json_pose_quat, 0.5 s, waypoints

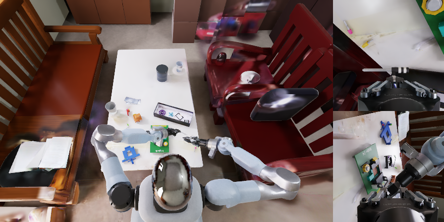R 406 -134 211, 39 81 -43, 17 39 90, 27. L 527 -112 105, 42 -66 -62, 61 72 -35, 8. Camera -90 32 1383, 53 -3 -85, -3 -100 2
{"right": {"position": [0.406, -0.134, 0.211], "rotation": [0.123, 0.182, 0.826, 0.519], "gripper": 0.027}, "left": {"position": [0.527, -0.112, 0.105], "rotation": [0.323, 0.241, 0.868, -0.290], "gripper": 0.008}}

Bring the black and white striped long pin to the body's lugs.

{"right": {"position": [0.386, -0.110, 0.204], "rotation": [-0.027, 0.357, 0.693, 0.626]}, "left": {"position": [0.474, -0.063, 0.151], "rotation": [0.249, 0.086, 0.822, -0.504], "gripper": 0.000}}
